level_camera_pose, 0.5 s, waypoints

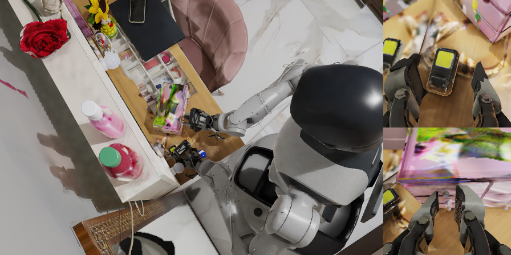R -33 1420 334, -91 39 14, 17 5 98, 20. L -62 1460 201, -67 57 48, 67 18 72, 60. Camera 1508, 0 98 21, 100 0 0
R492855333409539514517505598020 L485865300433557548567518572060

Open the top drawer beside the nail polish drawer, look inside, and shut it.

R493858333410541514517504598020
